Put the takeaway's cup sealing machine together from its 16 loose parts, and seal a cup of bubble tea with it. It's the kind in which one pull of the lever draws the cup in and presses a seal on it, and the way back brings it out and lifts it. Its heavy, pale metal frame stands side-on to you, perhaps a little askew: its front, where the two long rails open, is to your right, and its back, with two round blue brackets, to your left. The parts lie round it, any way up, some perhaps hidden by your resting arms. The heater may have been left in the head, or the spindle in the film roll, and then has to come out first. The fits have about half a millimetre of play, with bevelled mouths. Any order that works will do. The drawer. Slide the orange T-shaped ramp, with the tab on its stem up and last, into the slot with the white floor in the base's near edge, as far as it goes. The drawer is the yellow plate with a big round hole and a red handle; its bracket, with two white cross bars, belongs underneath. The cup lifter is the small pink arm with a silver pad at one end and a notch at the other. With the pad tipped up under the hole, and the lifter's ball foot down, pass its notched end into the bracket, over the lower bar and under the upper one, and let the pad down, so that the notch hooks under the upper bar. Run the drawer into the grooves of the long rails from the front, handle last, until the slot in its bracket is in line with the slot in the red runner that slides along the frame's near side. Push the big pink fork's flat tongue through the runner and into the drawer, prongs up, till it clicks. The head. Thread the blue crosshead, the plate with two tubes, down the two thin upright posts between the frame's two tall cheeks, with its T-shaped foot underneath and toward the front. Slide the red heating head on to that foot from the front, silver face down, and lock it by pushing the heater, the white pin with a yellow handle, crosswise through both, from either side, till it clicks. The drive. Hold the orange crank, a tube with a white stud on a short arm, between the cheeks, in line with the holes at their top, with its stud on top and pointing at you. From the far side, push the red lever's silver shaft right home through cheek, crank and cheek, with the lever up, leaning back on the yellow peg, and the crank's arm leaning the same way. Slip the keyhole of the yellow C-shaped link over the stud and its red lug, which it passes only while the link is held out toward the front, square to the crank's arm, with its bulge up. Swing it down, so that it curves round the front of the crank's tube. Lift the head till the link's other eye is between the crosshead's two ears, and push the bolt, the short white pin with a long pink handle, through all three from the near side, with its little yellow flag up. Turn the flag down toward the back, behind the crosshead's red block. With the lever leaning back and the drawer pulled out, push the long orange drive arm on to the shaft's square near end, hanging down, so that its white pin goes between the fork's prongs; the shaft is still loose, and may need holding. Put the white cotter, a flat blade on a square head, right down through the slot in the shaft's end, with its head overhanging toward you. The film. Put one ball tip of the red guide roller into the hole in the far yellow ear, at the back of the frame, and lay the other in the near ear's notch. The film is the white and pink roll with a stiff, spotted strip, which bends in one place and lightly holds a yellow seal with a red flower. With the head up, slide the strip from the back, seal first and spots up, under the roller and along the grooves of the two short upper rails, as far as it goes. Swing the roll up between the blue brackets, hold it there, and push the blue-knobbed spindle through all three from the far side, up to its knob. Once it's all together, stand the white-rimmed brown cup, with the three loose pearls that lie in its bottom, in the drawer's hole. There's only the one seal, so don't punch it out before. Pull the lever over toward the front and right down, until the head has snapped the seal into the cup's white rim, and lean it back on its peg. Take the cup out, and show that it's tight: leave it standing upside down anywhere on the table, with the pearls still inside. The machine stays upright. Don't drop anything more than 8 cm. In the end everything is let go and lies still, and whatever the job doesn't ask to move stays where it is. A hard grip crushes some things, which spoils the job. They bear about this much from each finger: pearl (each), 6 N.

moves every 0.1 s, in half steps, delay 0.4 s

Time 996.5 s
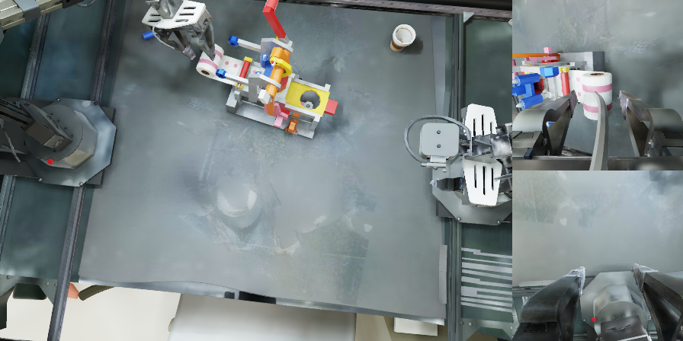C579 R581672285474597500509502600048 L474695351544585472421552533041

R493516495499498490500 L431520557522532518500
R493518495499498490500 L433532557520530520500
R495518494499498490500 L454526543514520515500
R493516495501498490500 L456534539512520515500
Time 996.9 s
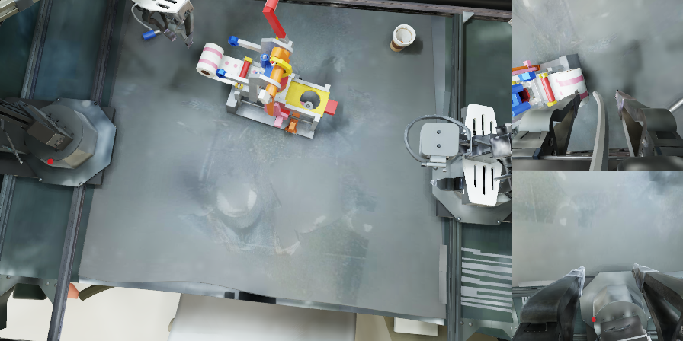C579 R581672286474597501509502600048 L462693359529592475427539556041

R493518495501498490500 L450544541514524515500
R494518497501498490500 L453544537511520513500
R494516497499498490500 L451552535512518515500
R495518494501498490500 L449560535512520515500
